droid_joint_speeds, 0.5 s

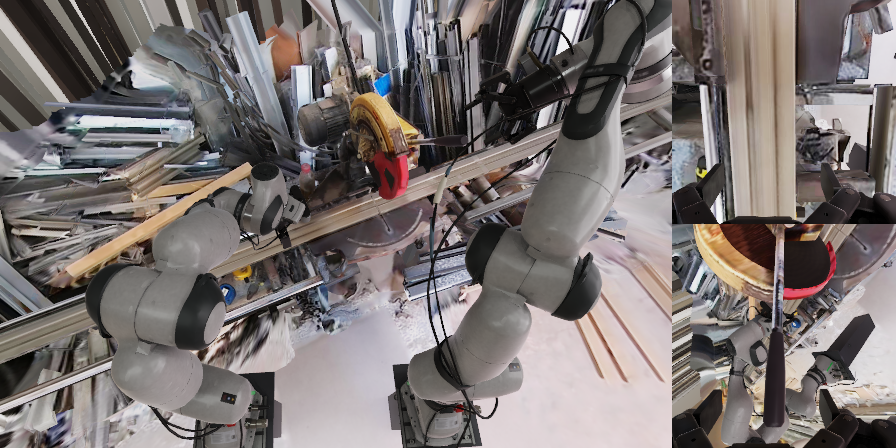R joints 1 13 -41 -65 61 46 20, 473 -345 646, -9 79 -61, -54 -56 -64, 89. L joints -17 3 -3 -135 1 138 50, 478 142 161, 0 0 -100, -94 -35 0, 89. Camera -102 -4 1266, 49 -3 -87, -6 -100 0

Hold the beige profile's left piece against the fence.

[0.27, -0.32, 0.07, -0.46, -0.29, 0.34, -0.02, 0.12, 0.00, 0.14, 0.00, -0.01, 0.01, 0.15, 0.00, 0.00]
